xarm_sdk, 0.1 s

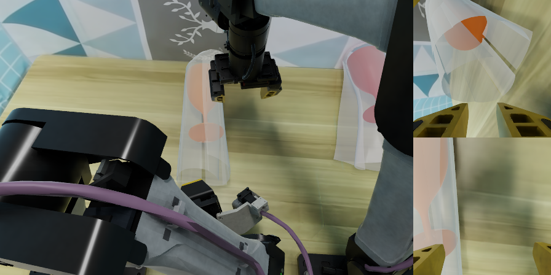R 308 -31 112, 11 -2 -99, 13 -99 4, 73. L 116 48 68, 88 23 -41, -35 -25 -90, 23. Camera -84 3 551, 55 6 -83, 6 -100 -3
right.set_servo_cartesian([308.2, -30.8, 112.3, 177.9, -6.0, 7.5])
right.set_gripper_position(654)
left.set_servo_cartesian([115.8, 48.5, 68.5, -114.5, -8.1, -71.5])
left.set_gripper_position(210)

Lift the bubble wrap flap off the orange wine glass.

right.set_servo_cartesian([315.5, -32.1, 124.2, 179.5, -9.0, 8.8])
right.set_gripper_position(594)
left.set_servo_cartesian([117.9, 45.1, 65.0, -110.0, -3.2, -76.0])
left.set_gripper_position(154)
